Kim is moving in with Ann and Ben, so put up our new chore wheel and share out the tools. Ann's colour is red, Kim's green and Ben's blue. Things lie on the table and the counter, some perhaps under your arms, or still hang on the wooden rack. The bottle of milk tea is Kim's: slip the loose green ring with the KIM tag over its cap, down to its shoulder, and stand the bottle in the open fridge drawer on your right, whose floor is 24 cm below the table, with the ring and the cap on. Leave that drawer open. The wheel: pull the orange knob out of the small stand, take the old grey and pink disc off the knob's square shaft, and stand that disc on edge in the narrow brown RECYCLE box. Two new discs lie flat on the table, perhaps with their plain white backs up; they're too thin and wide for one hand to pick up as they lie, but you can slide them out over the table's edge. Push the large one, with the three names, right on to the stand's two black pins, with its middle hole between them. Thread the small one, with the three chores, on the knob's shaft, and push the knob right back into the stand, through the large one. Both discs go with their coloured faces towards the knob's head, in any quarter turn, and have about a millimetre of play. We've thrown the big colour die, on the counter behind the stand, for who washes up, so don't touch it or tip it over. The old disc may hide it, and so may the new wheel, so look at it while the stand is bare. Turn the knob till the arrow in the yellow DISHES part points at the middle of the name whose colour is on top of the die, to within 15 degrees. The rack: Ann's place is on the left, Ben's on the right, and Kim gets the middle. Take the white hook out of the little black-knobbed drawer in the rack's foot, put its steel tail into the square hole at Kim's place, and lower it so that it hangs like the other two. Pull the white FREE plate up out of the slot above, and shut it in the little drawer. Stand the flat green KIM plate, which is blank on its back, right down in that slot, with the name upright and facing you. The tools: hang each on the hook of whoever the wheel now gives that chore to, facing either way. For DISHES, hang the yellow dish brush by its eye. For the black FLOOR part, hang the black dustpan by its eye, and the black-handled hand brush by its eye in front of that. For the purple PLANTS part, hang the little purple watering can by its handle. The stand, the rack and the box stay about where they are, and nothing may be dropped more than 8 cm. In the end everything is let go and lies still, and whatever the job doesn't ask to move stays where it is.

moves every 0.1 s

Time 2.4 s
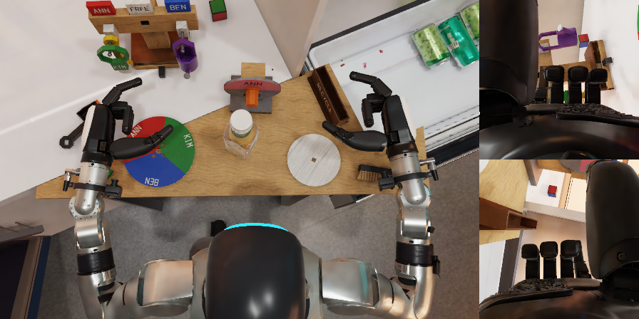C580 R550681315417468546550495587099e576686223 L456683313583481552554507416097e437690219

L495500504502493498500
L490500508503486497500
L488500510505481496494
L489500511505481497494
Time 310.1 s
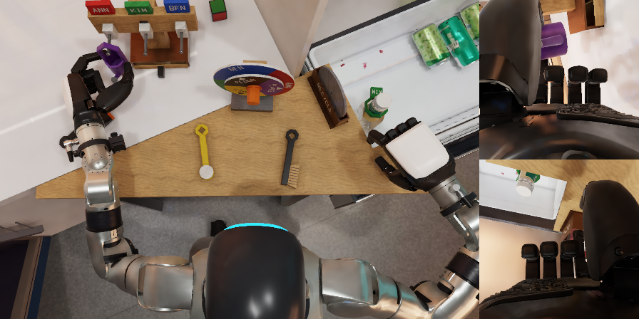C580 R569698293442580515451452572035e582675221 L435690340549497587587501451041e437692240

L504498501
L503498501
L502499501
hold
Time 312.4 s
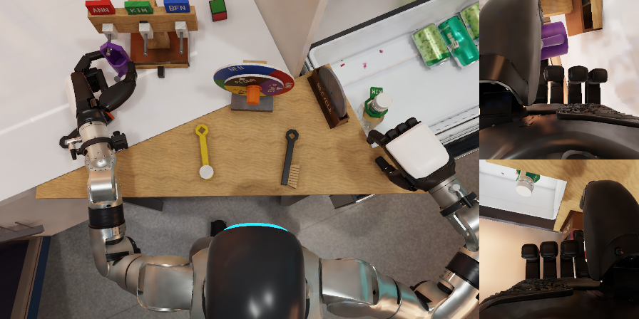C580 R569698293442580515451452572035e582675221 L435692341550497586586502450051e438693241

L500500500500500500519
L500500500500500500506
L500500500500500500505
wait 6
L494494489
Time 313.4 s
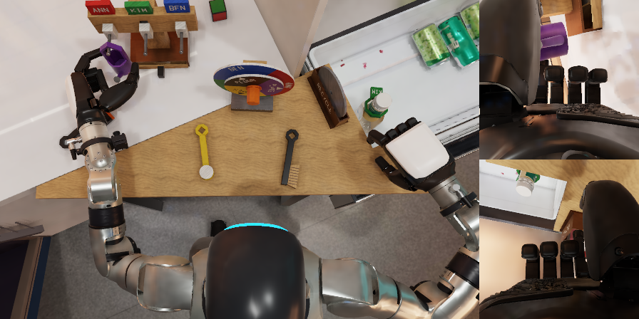C580 R569698293442580515451452572036e582675221 L435693341550497586587502450059e437693240

L488489479
L484482472
L483477471
L479483475499504505496
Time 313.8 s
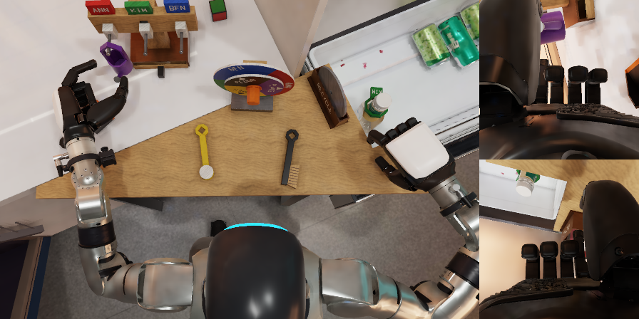C580 R569698293442580515451452572036e582675221 L430690331551499586586502449059e435690232

L475491480496507511500
L472499487493509515500
L470504490492509517500
L471507491492509517500
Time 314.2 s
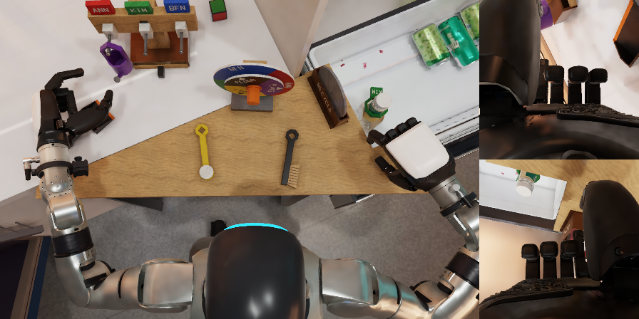C580 R569698293442580515451452572036e582675221 L423691326560516578578511438059e429683229

L473508491491508517500
L475510492490508517500
L478512493489508518500
L480512494489507517495
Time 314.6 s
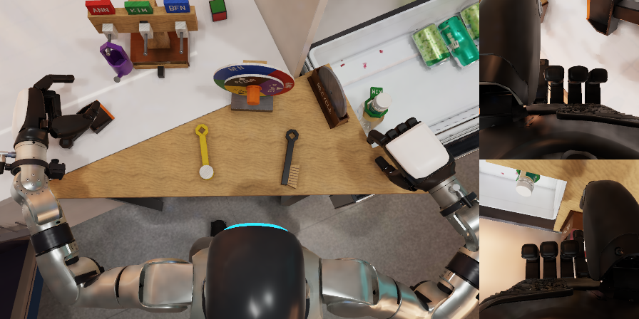C580 R569698293442580515451452572036e582675221 L415695323563538568567518428059e426676232

L482511495489506517495
L484509496488505517495
L485509497487505517500
L486509498486503517495
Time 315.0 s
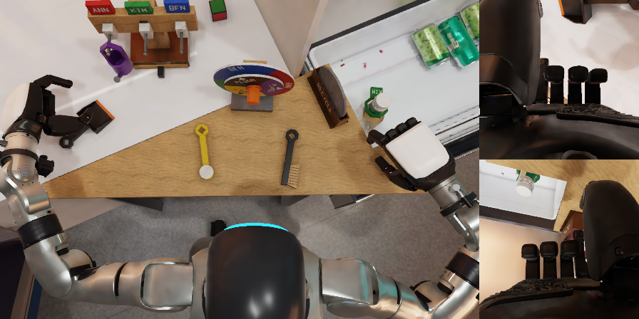C580 R569698293442580515451452572036e582675221 L412698322558560555556519420054e425670236

L487509498486501516500
L488508497485499516495
L488507497485498516500
L489506496485496517500
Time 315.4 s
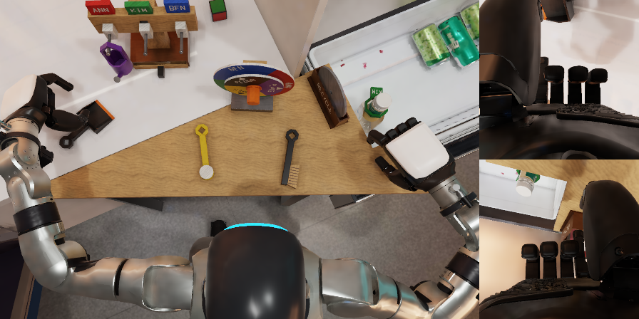C580 R569698293442580515451452572036e582675221 L410701321546579541550516415048e424665240

L488506495485494517500
L487506493485491517494
L486505491485490517494
L484505486486487518500
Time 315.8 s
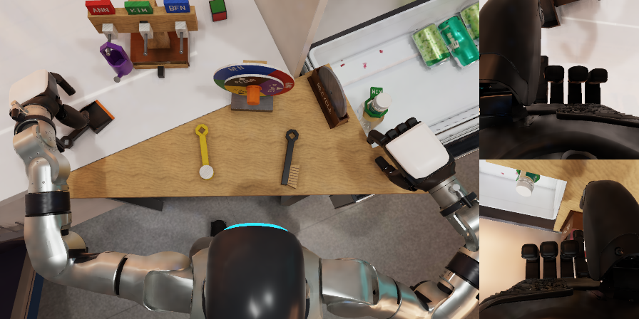C580 R569698293442580515451452572036e582675221 L409703320528592528551511415043e425662244

L483504483487486518500
L483504478490484518500
L483504476493483517500
L486502481497487513500
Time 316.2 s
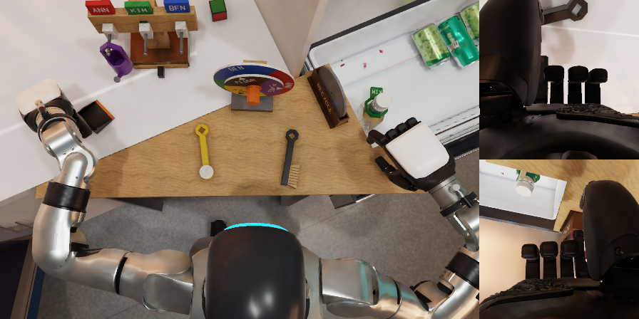C580 R569698293442580515451452572036e582675221 L408706313507598517560510420043e425661246

L487498485501489510500
L489496487503491508500
L488496487503491507500
L487494490504492507500
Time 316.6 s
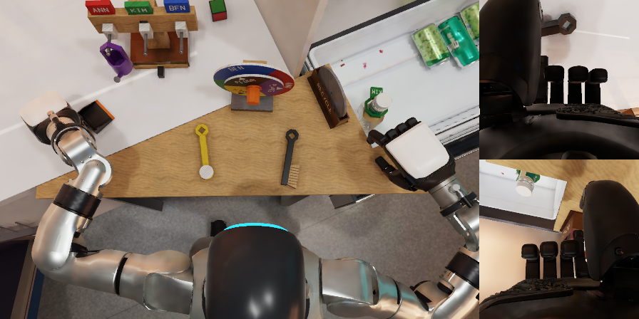C580 R569698293442580515451452572036e582675221 L408707308499599517564513424043e425661245

L487495492504492506500
L488495492504493506500
L488494492504493506500
L489495492503493506500
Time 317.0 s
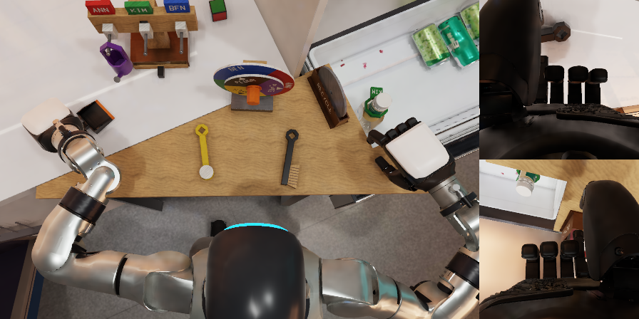C580 R569698293442580515451452572036e582675221 L408708305495598518567517427043e425662244

L488493495503494506500
L488493497503495504500
L489493499502496503500
L489492501503497503500
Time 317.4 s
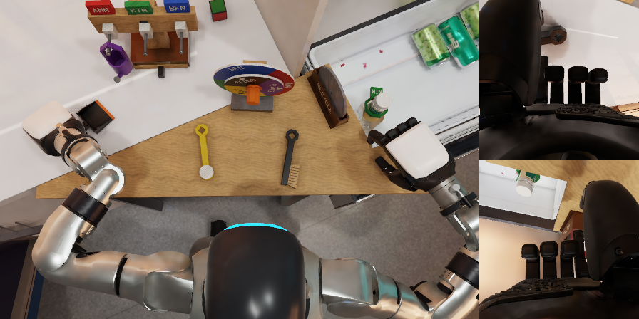C580 R569698293442580515451452572036e582675221 L408709304493598518568518429043e425662244

L489492501503497503500
L489492501502497503500
L491492502502497502500
L493495501502498502500
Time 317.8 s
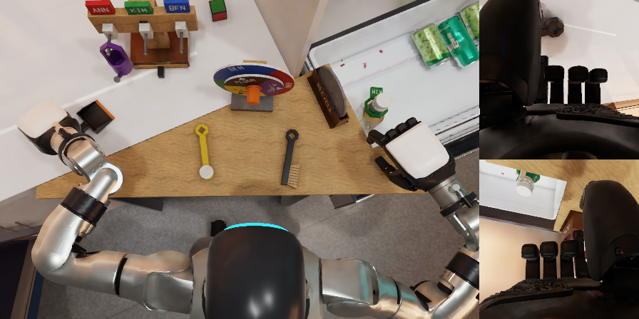C580 R569698293442580515451452572036e582675221 L405707304491597520569521430043e425662244

L497500498
L499499500
L501498502
hold
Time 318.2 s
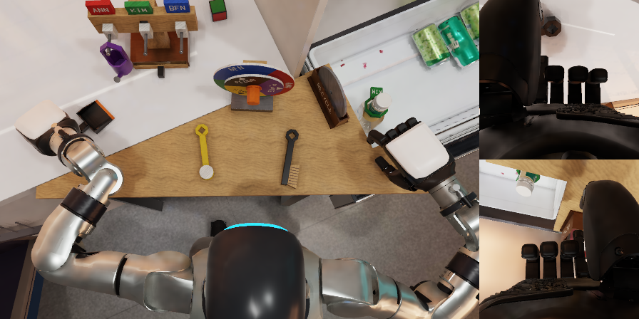C580 R569698293442580515451452572036e582675221 L405707304490597521569522431043e425662244

hold
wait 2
L501507502499499500500
L502512504498498500500
L503517506
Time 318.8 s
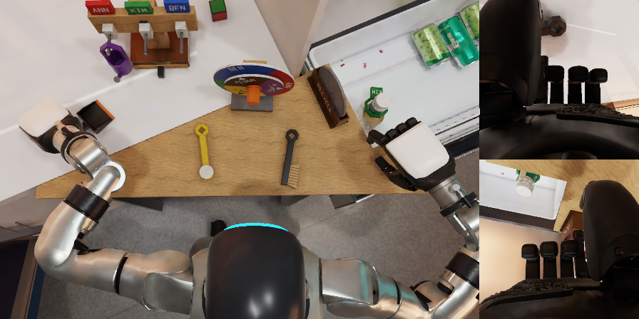C580 R569698293442580515451452572036e582675221 L406708306490597521569522431042e426663246

L502519505
L502514503
L502510503
L501508504
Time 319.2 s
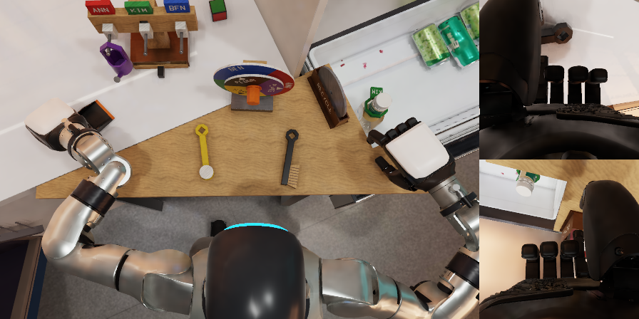C580 R569698293442580515451452572036e582675221 L406713307489598519570521432042e427666248

L503509505
L502507504
L502507503500501500486
L502509502500501499486
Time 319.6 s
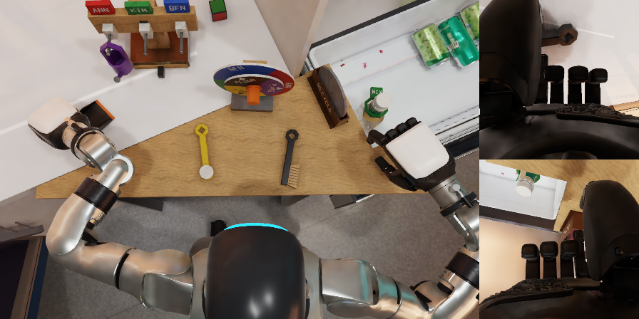C580 R569698293442580515451452572036e582675221 L406715308489597519570522432031e427668249

L502510501499501499483
L502509501500500499489
L503508500e502510499
L503506499e502509499
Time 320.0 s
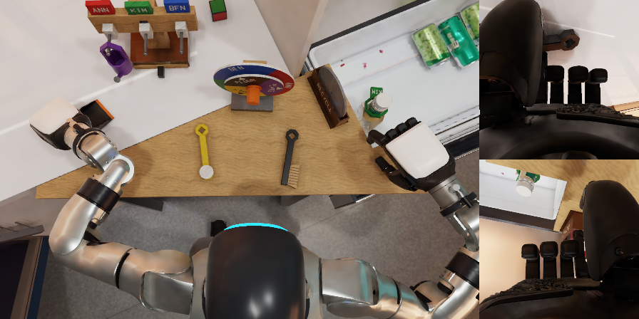C580 R569698293442580515451452572036e582675221 L406716309488597520570523432017e428670249

L503504500
L504504499
L503505499
L503505499
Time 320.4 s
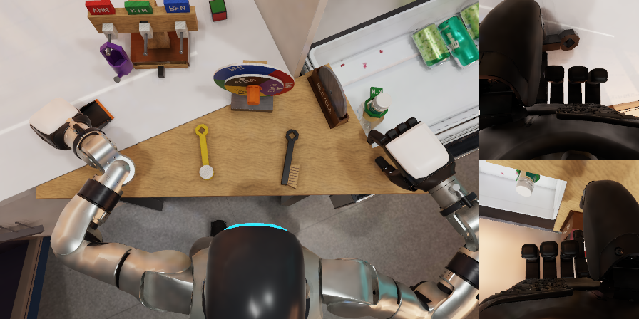C580 R569698293442580515451452572036e582675221 L406716309488597520570523433017e428671249

L503505499
L503504499
L503504499
L503504499
L503504499
L503504499
L503504499
L502504499
L502504499
L502503499
L503504499
L503503499
L502503499
L502504499498501499485
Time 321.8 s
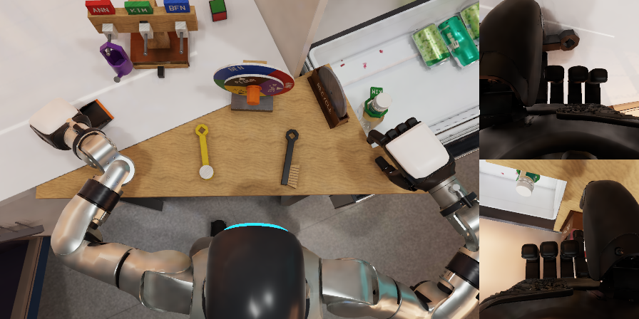C580 R569698293442580515451452572036e582675221 L406716309488597520570523433016e428671249

L502504499499501499485
L502503499499500499489
L502503498499500499489
L503503498499500499489
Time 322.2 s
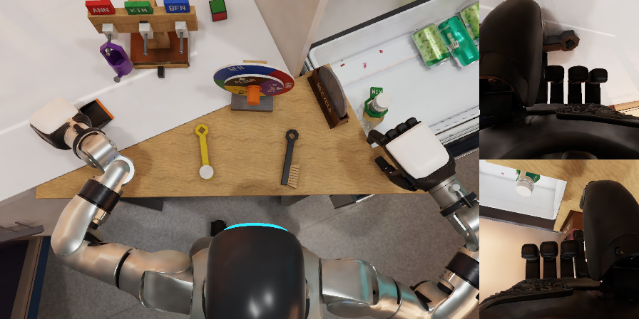C580 R569698293442580515451452572036e582675221 L406716309488597520570523432015e428671249

L503503499
L502503499
L502503499
L502502499
L502502499
L502502499
L502502499
L502502499
L502502499
L502502499
L502502499
L501502499
L501502499
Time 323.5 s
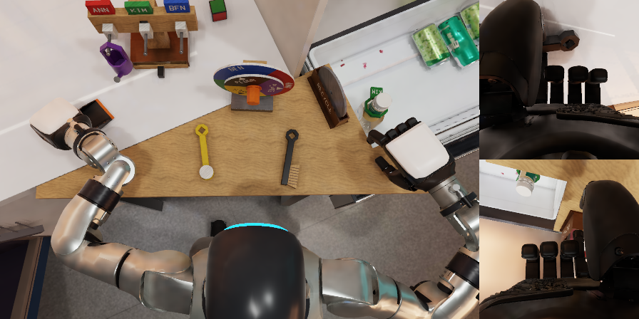C580 R569698293442580515451452572036e582675221 L406716309488597521570523432015e428671249

L501502499
L501502499
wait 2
L501486499
L500471500500501501490
L501472502502506508490
L497473509507511518490
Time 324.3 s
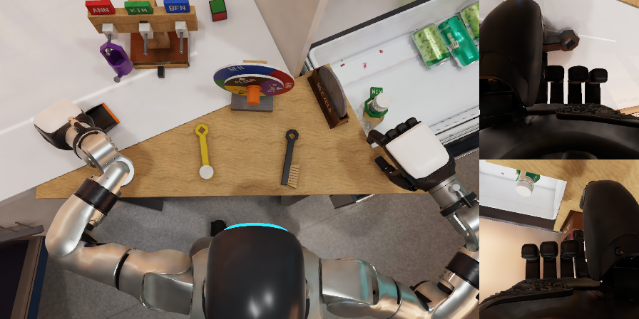C580 R569698293442580515451452572036e582675221 L410715306491599515567517427015e427668249

L498475514510514523490
L498472515512515524490
L500471515514516523490
L503471514514516522490e498505489
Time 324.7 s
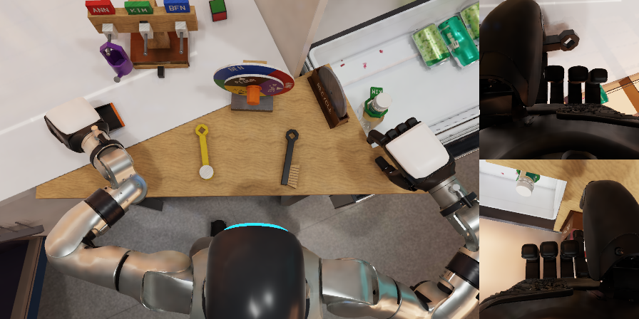C580 R569698293442580515451452572036e582675221 L412713308475594523547533418015e426669246

L507470514514517521490e498506489
L510468515515517521490
L514466516516518520490
L516465516517518520490
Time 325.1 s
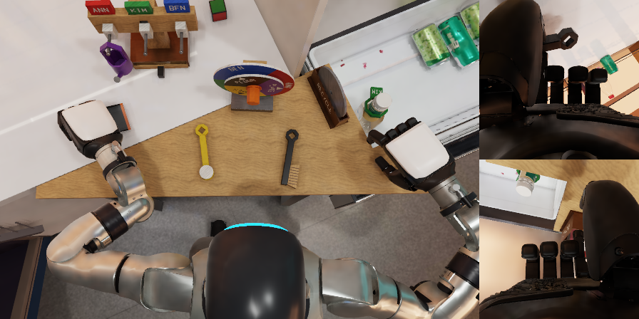C580 R569698293442580515451452572036e582675221 L416710310464586536523546414014e426672243

L518466515517518519490
L519466515518519519490e500508488
L521466514518519519490e500509486
L523463516519519519490
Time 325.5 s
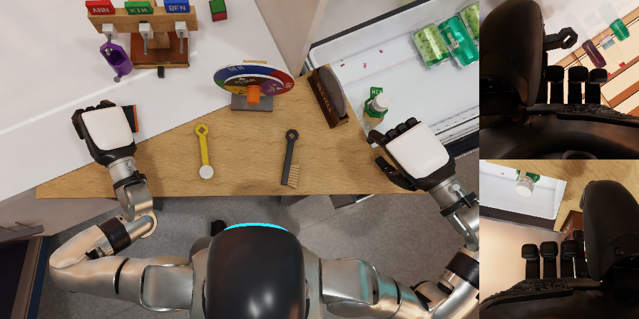C580 R569698293442580515451452572036e582675221 L422706312459575552498556417014e426674239

L525461517519519519490
L526463514518519519490
L528468512517519519490
L529470511516519519490
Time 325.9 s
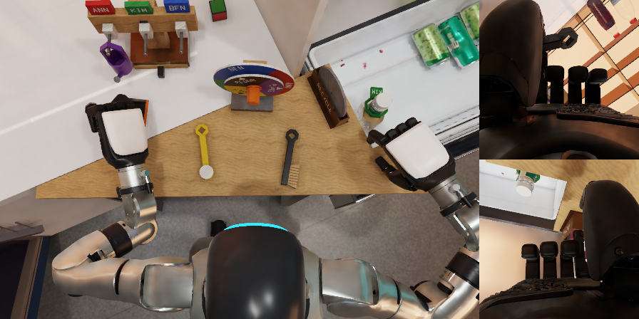C580 R569698293442580515451452572036e582675221 L429700316459559569471564429014e427676237

L530472511516519519490
L530474510515519519490e501505495
L531476510515519519490e502505496
L531474510515519519490
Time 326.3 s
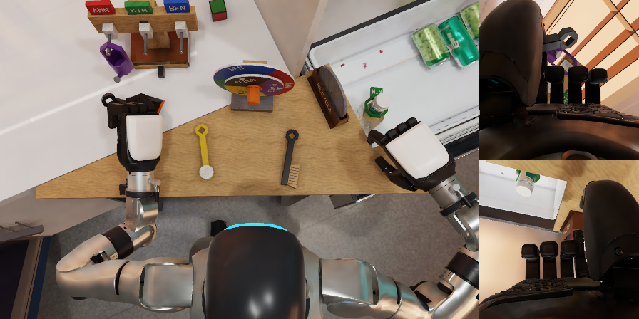C580 R569698293442580515451452572036e582675221 L438697319464544582447563443014e427678236

L531472511516519520490
L532475510515519519490
L533479510513519519490
L533481509512519519490
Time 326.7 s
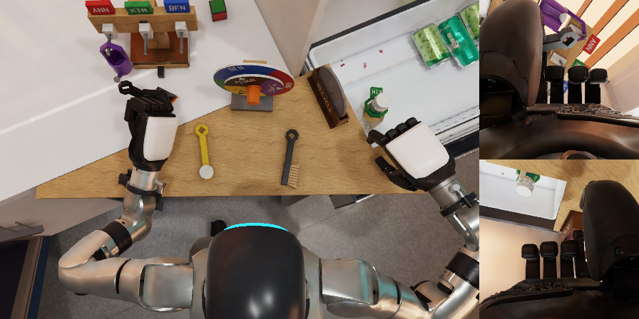C580 R569698293442580515451452572036e582675221 L447692323474528592426555462014e428679238

L532483509512519520490
L530484509511519520490
L529485509511519519490
L528486508510519519490
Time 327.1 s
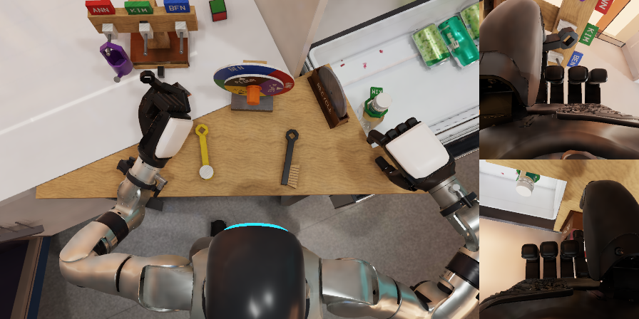C580 R569698293442580515451452572036e582675221 L457690327489516598410541483014e428679241

L524487509510518519490
L522488508509516518490
L514489505507511513490e500490513
L513489504506511511490e500490513
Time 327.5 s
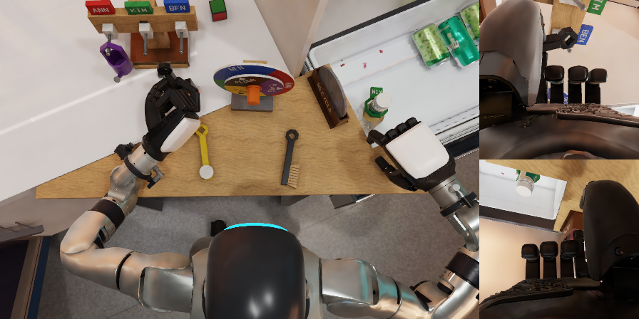C580 R569698293442580515451452572036e582675221 L464689330503510599403524501014e429678245

L512489503506511511490
L507488505506508510490
L505488504506507508490
L505487503506507508490
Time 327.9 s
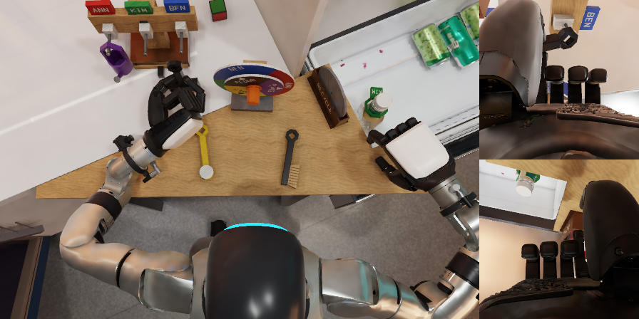C580 R569698293442580515451452572036e582675221 L467688332511508599402515510014e429676248

L506487503506508508490
L507486504506508508490
L506486504506507508490
L504486502506505505490e501492508
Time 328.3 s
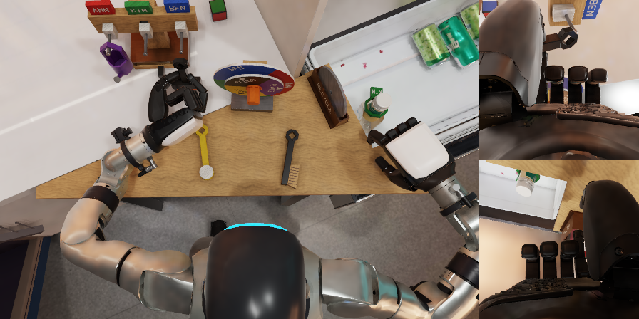C580 R569698293442580515451452572036e582675221 L469688333518507598402506517014e429675250

L502487501505503503490e500493506
L499488500504502501490
L496487501504500500490
L496484501505501500490
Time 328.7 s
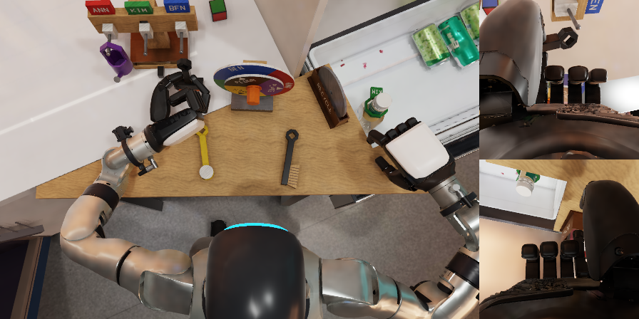C580 R569698293442580515451452572036e582675221 L470688333519508598402505519014e430674251

L497484501505501500490
L498487501504500500490
L498491501503500500490
L499494501
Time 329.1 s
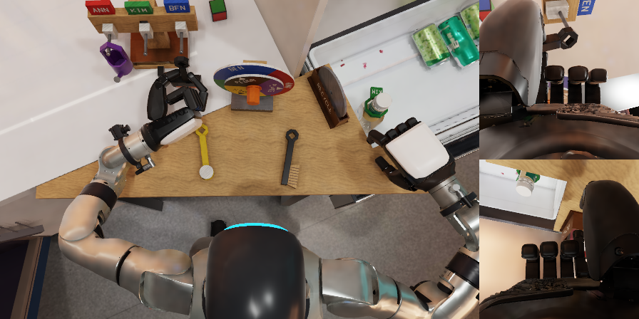C580 R569698293442580515451452572036e582675221 L470685333520505598402504520014e429673251

L501496500
hold
hold
hold
L500499503
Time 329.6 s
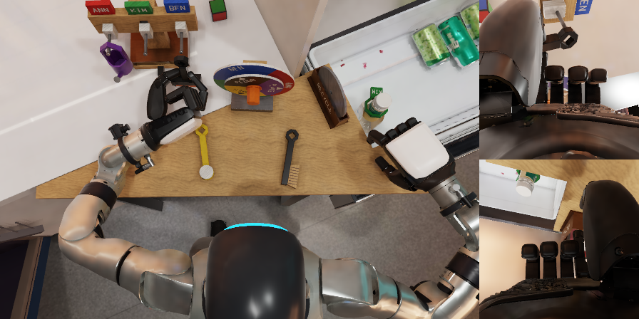C580 R569698293442580515451452572036e582675221 L470685333520504598402504520014e429673251

L500497507
L500498506
L499502503
L500503505
